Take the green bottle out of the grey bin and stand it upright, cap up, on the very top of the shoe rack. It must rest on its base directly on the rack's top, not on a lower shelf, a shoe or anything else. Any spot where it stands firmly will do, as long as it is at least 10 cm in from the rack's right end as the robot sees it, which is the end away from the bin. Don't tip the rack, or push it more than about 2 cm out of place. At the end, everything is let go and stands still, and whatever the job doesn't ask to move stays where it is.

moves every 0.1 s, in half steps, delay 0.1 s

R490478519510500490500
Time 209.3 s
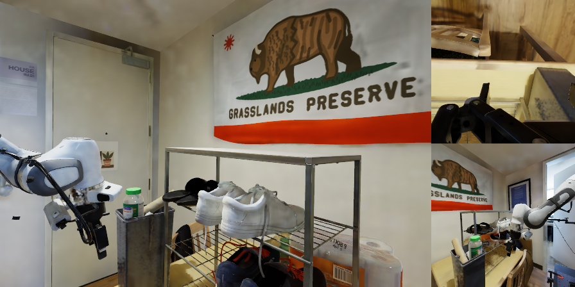C500 R417585406505598518429491570088e361477297

R481454537520500479500
R470434549528500469500
R463422549533500462500
R463418547534500460500
R468418544534502458500
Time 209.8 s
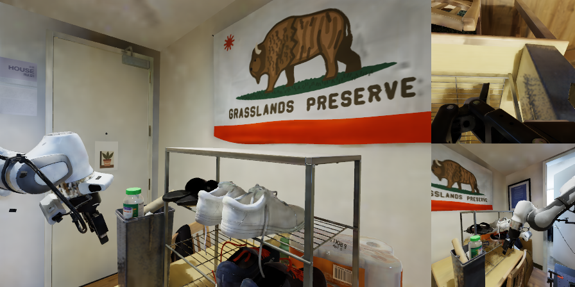C500 R413577416517593532427490568088e357477294

R475420544534502458500
R483422545536502458500
R490426549536504458500
R492428551534504458500
R496430556534504458500
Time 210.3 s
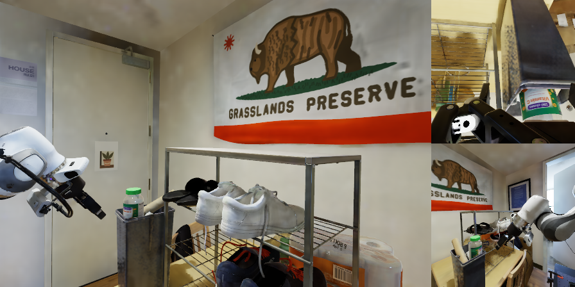C500 R406562429538576553424493565088e345480293

R498432560534504458500
R504434567534504458500
R509434572534504456500
R515448560527506464500
R517462543520506469500
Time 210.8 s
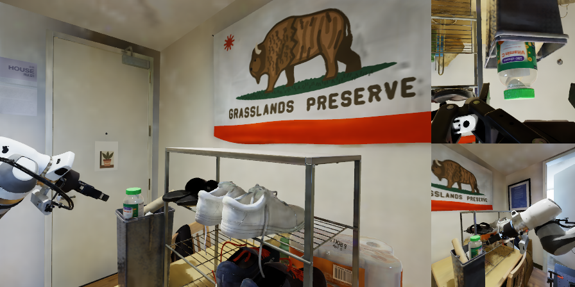C500 R404550444552549569422495562088e327488304

R515472532513506477500
R514474526512504481500
R511476524511504485500
R511478524510504488500
R509480525510504488500
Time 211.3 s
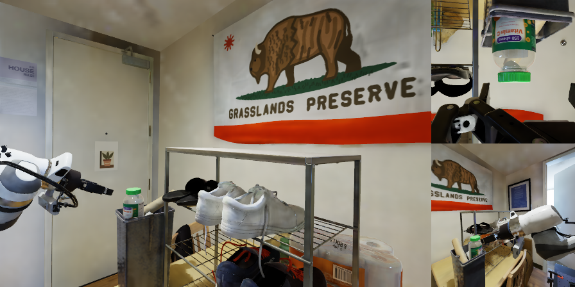C500 R405548448558540571422499563088e318496312

R509480523510502490500
R508484519509502492500
R507486513507502494500
R506488509507504494500
R506488509505504497500
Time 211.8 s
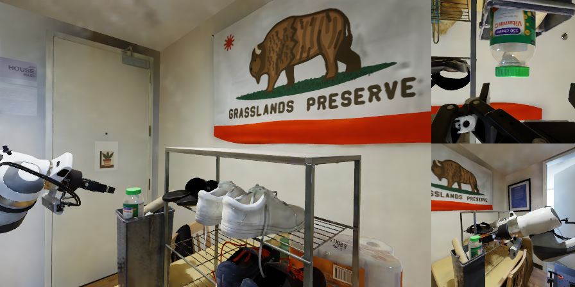C500 R405547450559537572422500563088e315499315

R506488507505502497500
R506490507505502497500
R506492507
R503494505
R501496504
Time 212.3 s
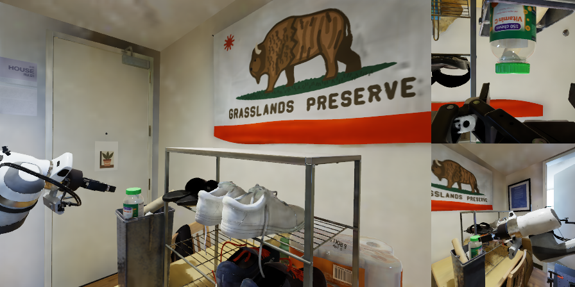C500 R406546451560534572423500564088e314501316

hold
hold
hold
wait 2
R524506517
R546510535
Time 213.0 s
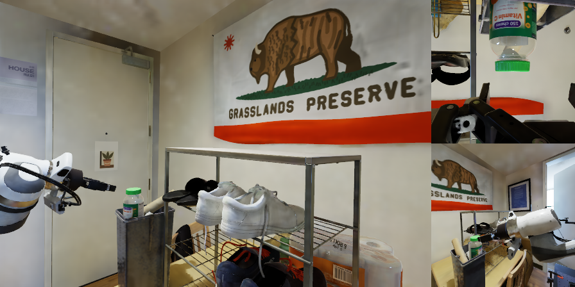C500 R406545451560533572423500564088e314502318

R554512544
R561516557
R556518564
R548516563
R541512559
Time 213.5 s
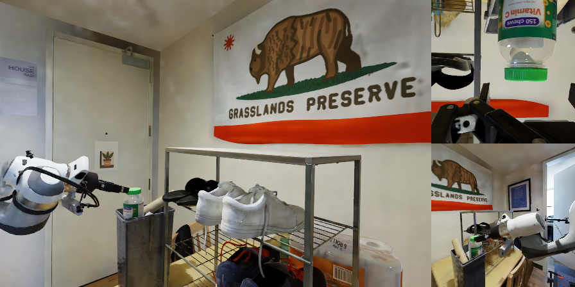C500 R417549459562533571424501565088e318504330

R524504544
R514502538
R509502533
R506502529
R508500527
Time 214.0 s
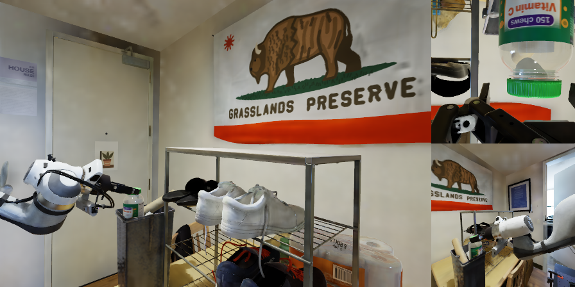C500 R424552466562533571424501565088e324505339

R507498523
R505496523
R502496518
R496498511501496504460
R491500506501496504460
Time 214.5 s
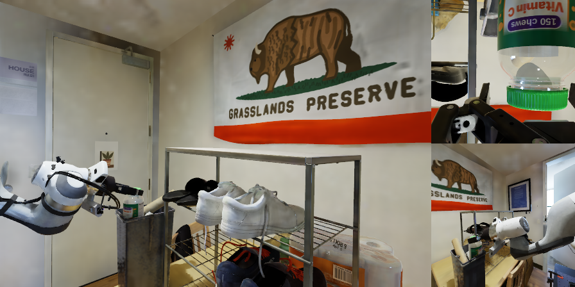C500 R426553468561533571424501565087e326506342

R488498502500498502460
R490496502500498502460
R492494502500498502460
R492494502500498502460
R492494502500498502460
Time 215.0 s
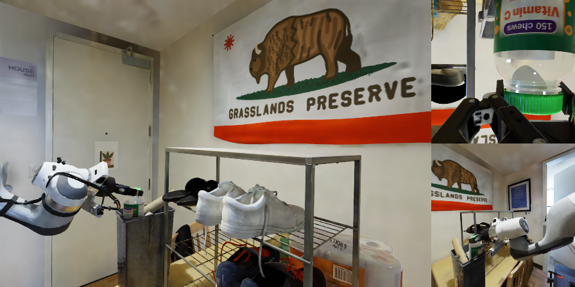C500 R426554469561534572424501565060e327506342

R492494502500498502460
R492494502
R492494502
R492494502
R494496501
R496496499
hold
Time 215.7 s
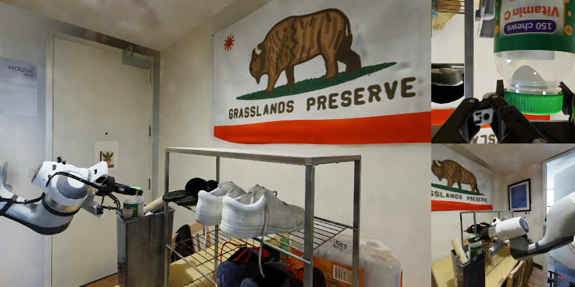C500 R425554469560534572423500564060e327506342

hold
hold
hold
hold
R500472498
R500442498
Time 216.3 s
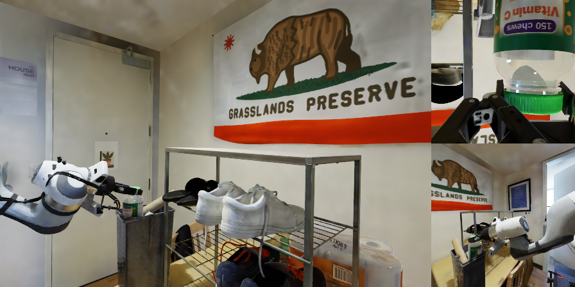C500 R424553469560534573423499564060e328504341

R502400498
R502372498
R503356497
R504352499
R504354499
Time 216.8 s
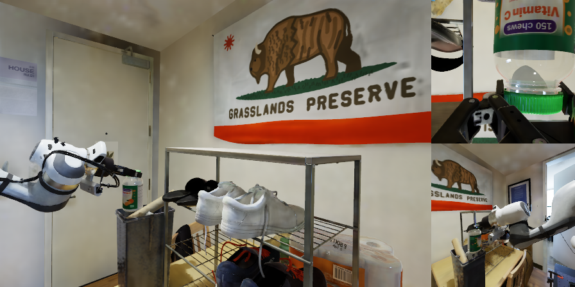C500 R424530469561532573423500564060e331495331

R502354502
R501352504
R499350504
R501346506
R503344505
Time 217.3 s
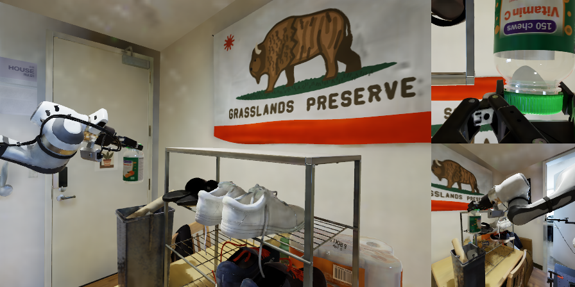C500 R425505468561533572423500564060e340486321

R515342505
R524342505
R544348507
R561352508
R577378508
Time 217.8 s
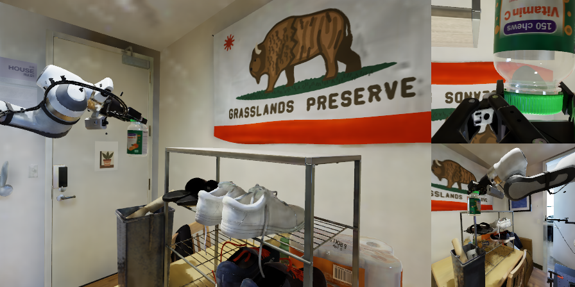C500 R430479469561535572424500564060e351482317

R584402509
R585420506
R556440504
R554456505
R557474508
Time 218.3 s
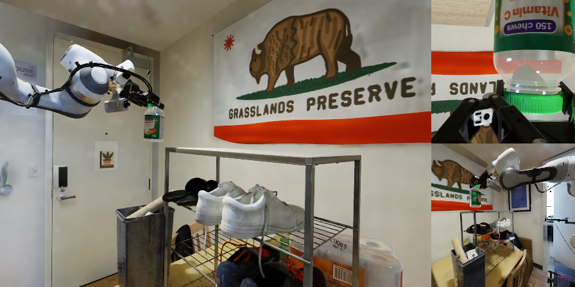C500 R447464469559534573423499563060e367480320

R570488514
R557498517
R566504521497506497490
R571508526497506497490
R586508529497506495490
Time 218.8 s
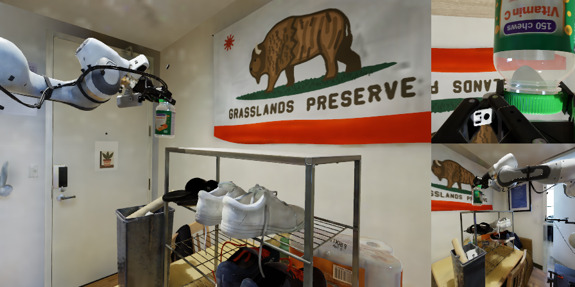C500 R458461468558534574422498562060e371482324

R571510526497506495490
R575518527497506497490
R578522530
R582524530
R574526529
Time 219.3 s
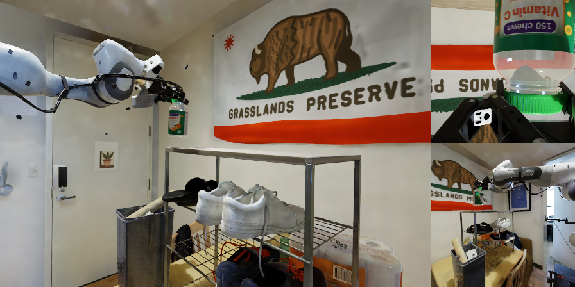C500 R472461468559533574422498563060e374485331

R559536528
R543544530
R535548529
R531544528
R530538524
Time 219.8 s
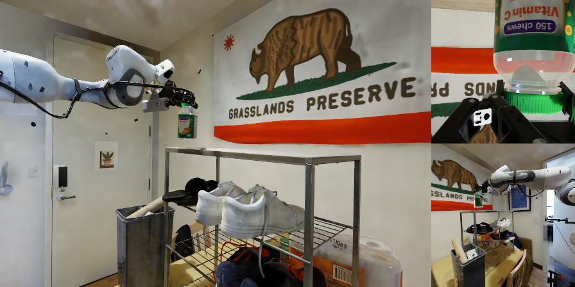C500 R480465469560534573423499564060e377488336

R525530523
R521530522
R517532521
R514536519
R514540519
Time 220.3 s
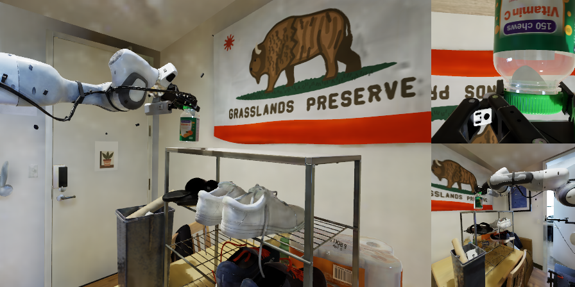C500 R482467469560535572423500564060e378489337

R514538517
R512532518
R510528516
R510524516
R510524516
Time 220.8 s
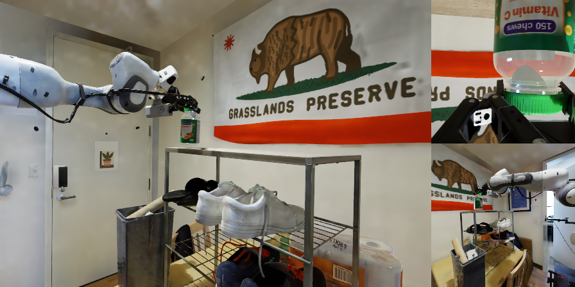C500 R482469470560534572423500564060e378489338

R510524516
R509522514
R510516510
R507508505
R506508501
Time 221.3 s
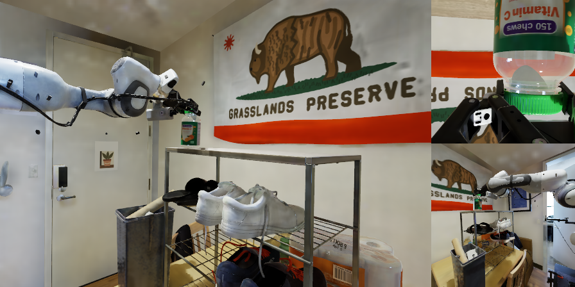C500 R483471471560533573423500564060e378490339

R504508501
R504508501
R502508502
R502508502
R502508500
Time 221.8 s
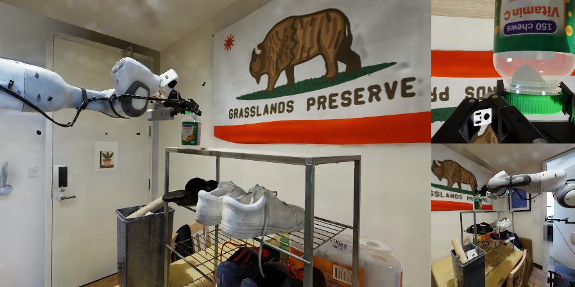C500 R483471472560533573423499564060e378491340

R502508500
R502508500
R500508498
R500508498
R500508498
R500504498498500500529
R500502498498500500529
R494498491498500500529
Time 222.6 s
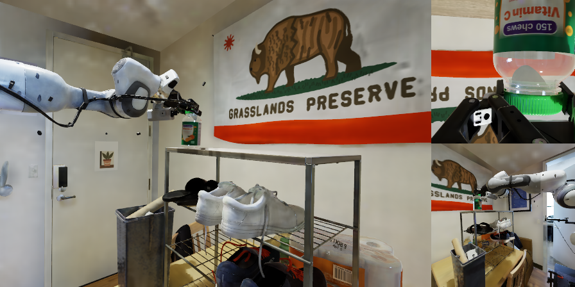C500 R484472472560533572423500564063e378491340

R486486484500500500521
R469464468502498498512
R452450449
R438442440
R437444436505498503500
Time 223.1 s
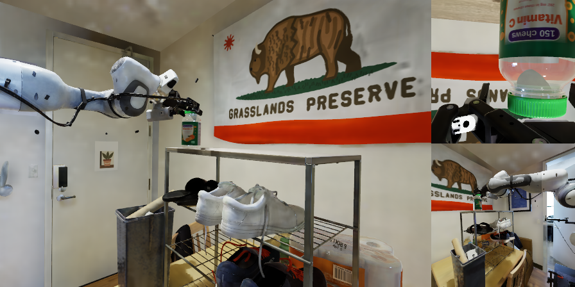C500 R481470469562535571424504565088e376489337

R444456438507498505500
R454470446506496507500
R465484460506496507500
R465482460506496507500
R460474455505498505500
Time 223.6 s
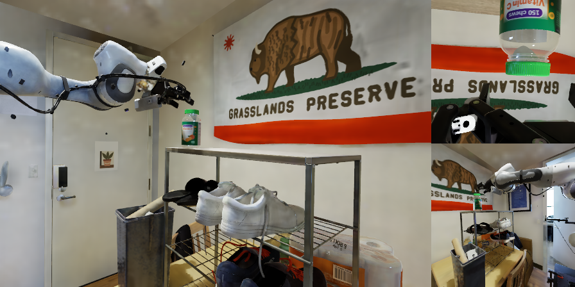C500 R475464461562534571424503565088e373483327

R464478465505496505500
R473492477506494509500
R487506488504494509500
R492510493504496507500
R491508498
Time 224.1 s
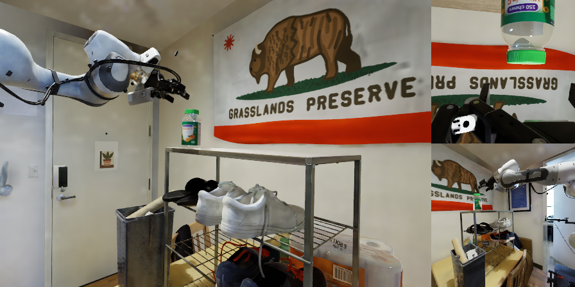C500 R472460456561534571424502565088e374480319

R490504500
R492502500
R495498497
hold
hold
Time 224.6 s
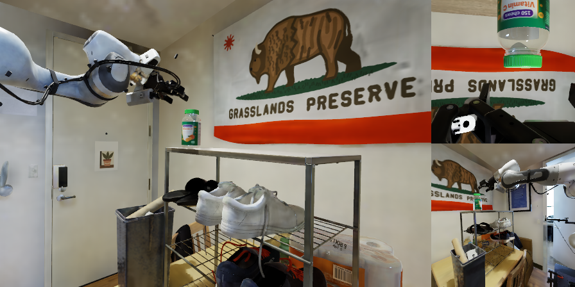C500 R470461456560535572423500564088e375480318

hold
R500498502
hold
hold
hold
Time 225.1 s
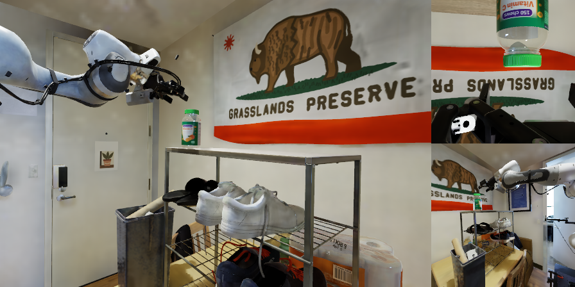C500 R470461456559534573423499563088e376480316

hold
hold
hold
hold
hold
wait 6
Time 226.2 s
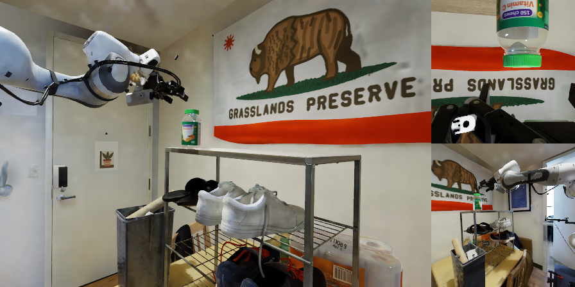C500 R470461456560534573423500564088e376480317

hold
hold
hold
hold
hold
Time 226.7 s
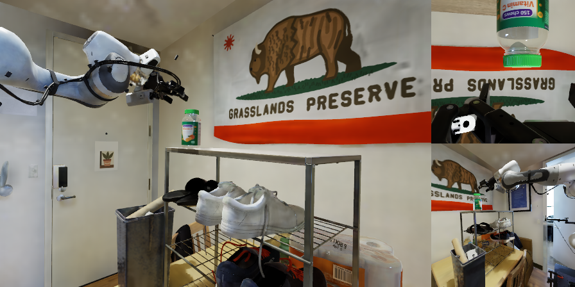C500 R470461456560534573423500564088e376480317

done
